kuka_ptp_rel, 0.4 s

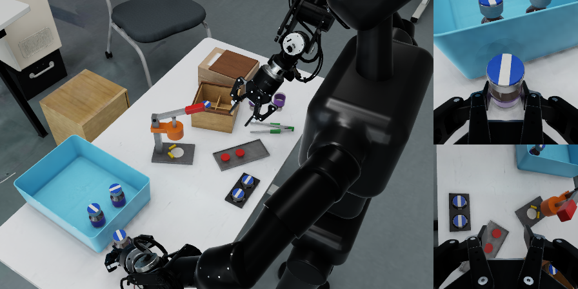R joints 121 -27 -32 121 99 -22 14, 313 -24 223, 35 43 -83, 93 -12 33, 56. L joints -29 46 -26 -52 -70 -5 25, 441 399 24, 70 -32 -64, -42 -91 0, 43. Camera -55 756 1068, 33 -58 -75, -86 -50 1

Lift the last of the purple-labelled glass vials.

R: GRIP(56.0)
L: PTP_REL {A1 1.32, A2 7.79, A3 -0.34, A4 -18.84, A5 1.39, A6 0.84, A7 -6.29}
L: GRIP(0.0)
